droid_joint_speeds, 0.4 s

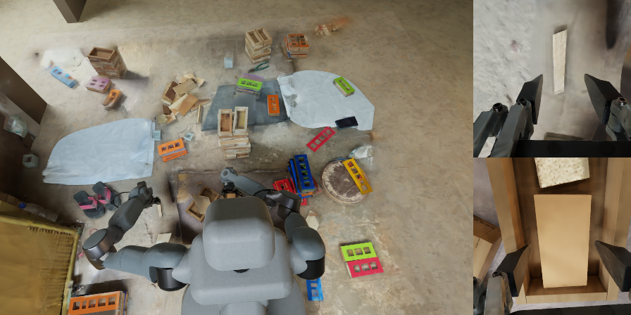R joints -19 87 -41 53 120 -35 68, 462 28 80, 0 0 -100, -7 -100 0, 71. L joints 31 -29 33 -70 -100 43 -22, 436 490 108, 17 4 -98, 21 -98 0, 45. Camera -101 2 1587, 49 -2 -87, -7 -100 -2

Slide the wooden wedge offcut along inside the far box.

[0.00, 0.00, 0.00, 0.00, 0.01, -0.01, 0.00, 0.71, 0.00, 0.00, 0.00, 0.00, 0.00, 0.00, 0.00, 0.57]
